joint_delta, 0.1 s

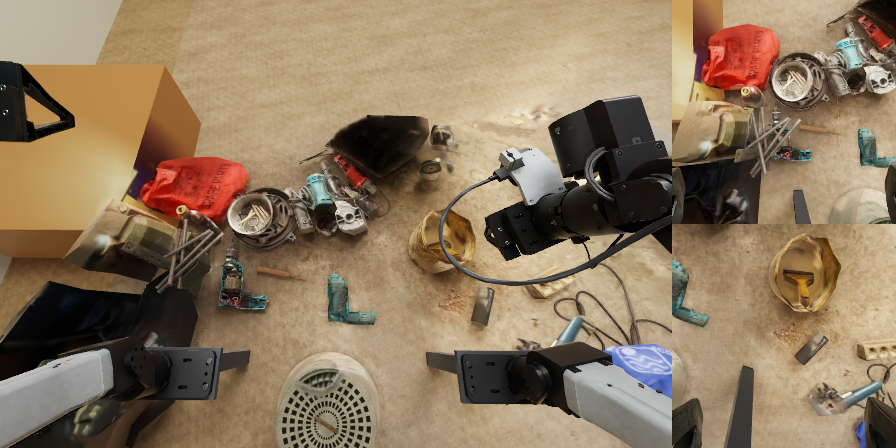R joints 11 67 52 -61 5 -13, 227 -278 626, 26 -3 -97, 38 -91 14, 82. L joints 12 76 98 -83 6 12, 275 352 811, 49 1 -87, -2 -100 -2, 98. Camera 55 2 1059, 37 1 -93, 1 -100 0

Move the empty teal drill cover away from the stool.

R598536384651556495501
